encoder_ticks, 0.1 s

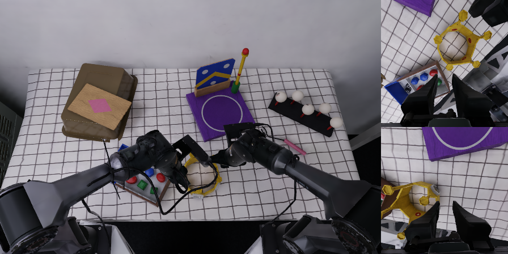R joints 38 87 -49 -2 48 31, 222 -129 95, 10 7 -99, 15 -99 -6, 26. L joints -54 90 -64 -4 59 -2, 179 35 136, 4 -12 -99, -77 -64 5, 30. Camera 0 3 850, 41 -2 -91, -1 -100 1
2486,3033,1495,2020,2590,2401,26,1438,3072,1317,2002,2722,2026,30

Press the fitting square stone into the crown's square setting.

2512,3051,1475,2030,2627,2422,25,1476,3008,1400,2016,2687,1999,36
